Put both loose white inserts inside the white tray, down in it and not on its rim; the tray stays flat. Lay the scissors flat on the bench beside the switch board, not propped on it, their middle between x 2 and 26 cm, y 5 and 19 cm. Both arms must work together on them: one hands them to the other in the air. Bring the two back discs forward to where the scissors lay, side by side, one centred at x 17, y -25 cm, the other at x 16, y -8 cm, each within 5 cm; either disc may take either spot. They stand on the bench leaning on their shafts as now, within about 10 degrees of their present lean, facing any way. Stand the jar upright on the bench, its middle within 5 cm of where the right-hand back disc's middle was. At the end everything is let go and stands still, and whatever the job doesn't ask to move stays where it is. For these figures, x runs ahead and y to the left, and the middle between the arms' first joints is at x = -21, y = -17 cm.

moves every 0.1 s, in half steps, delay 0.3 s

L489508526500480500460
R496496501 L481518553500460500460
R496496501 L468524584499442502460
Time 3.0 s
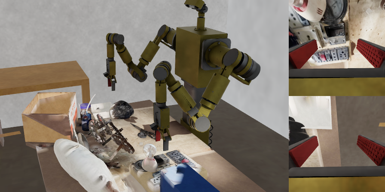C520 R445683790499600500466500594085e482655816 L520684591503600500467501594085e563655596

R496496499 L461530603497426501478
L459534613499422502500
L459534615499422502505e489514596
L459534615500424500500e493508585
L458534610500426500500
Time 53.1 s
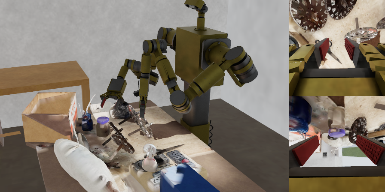C520 R448679695472554421594499466082e497668827 L497668646493600500510500600038e538630603

hold
hold
hold
hold
hold
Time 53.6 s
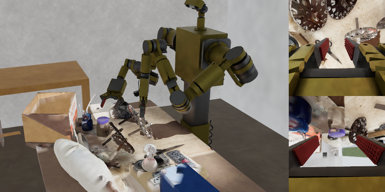C520 R448679695472554421594499466082e497668827 L497668646493600500510500600038e538630603

hold
hold
hold
hold
hold
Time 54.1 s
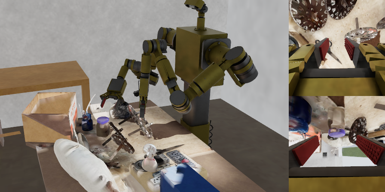C520 R448679695472554421594499466082e497668827 L497668646493600500510500600038e538630603

done
